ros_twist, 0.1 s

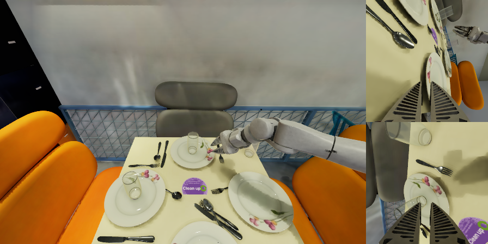R 608 -131 136, 51 35 -79, -78 -19 -59, 23. L 101 121 51, 59 -69 -42, 9 -46 88, 20. Base. Camera 55 19 692, 81 2 -58, 2 -100 0

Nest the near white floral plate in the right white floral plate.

right_twist: {linear: {x: -0.141, y: 0.012, z: 0.031}, angular: {x: 0.54, y: -0.14, z: -0.57}}
right_gripper: {position: 0.024}
left_twist: {linear: {x: 0.000, y: 0.000, z: 0.000}, angular: {x: 0.00, y: 0.00, z: 0.00}}
left_gripper: {position: 0.019}
cmd_vel: {linear: {x: 0.000, y: 0.000}, angular: {z: 0.00}}
